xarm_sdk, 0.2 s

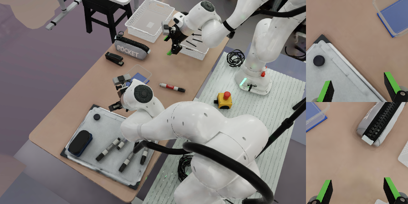R 470 -210 108, 49 19 -85, 61 -77 18, 88. L 482 232 117, 47 -18 -86, -52 -85 -11, 88. Camera 50 710 1151, 26 -46 -85, -87 -49 0
right.set_servo_cartesian([470.1, -210.4, 108.1, 167.7, -29.6, 44.8])
right.set_gripper_position(850)
left.set_servo_cartesian([481.5, 231.6, 117.3, -172.9, -29.7, -35.3])
left.set_gripper_position(850)

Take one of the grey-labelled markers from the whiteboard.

left.set_servo_cartesian([480.0, 239.2, 116.5, -171.6, -28.1, -38.8])
left.set_gripper_position(463)
